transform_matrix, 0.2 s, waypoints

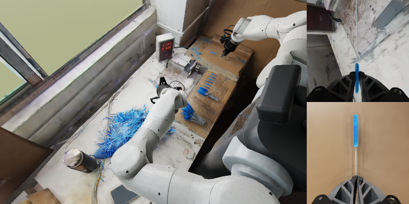R 222 -706 35, 17 -8 -98, 3 -100 9, 1. L 427 -183 107, 55 -52 -66, -49 43 -76, 4. Camera 171 270 833, 28 -42 -87, -83 -56 0
right matrix: 0.985 0.034 0.169 0.222 0.049 -0.995 -0.084 -0.706 0.165 0.092 -0.982 0.035; gripper: 0.001
left matrix: -0.677 -0.493 0.546 0.427 -0.735 0.431 -0.522 -0.183 0.022 -0.755 -0.655 0.107; gripper: 0.004

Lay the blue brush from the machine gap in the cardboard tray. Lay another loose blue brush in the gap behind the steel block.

right matrix: 0.984 0.025 0.176 0.225 0.040 -0.996 -0.082 -0.706 0.173 0.088 -0.981 0.034; gripper: 0.000
left matrix: -0.677 -0.483 0.556 0.426 -0.736 0.423 -0.529 -0.185 0.020 -0.767 -0.642 0.109; gripper: 0.000
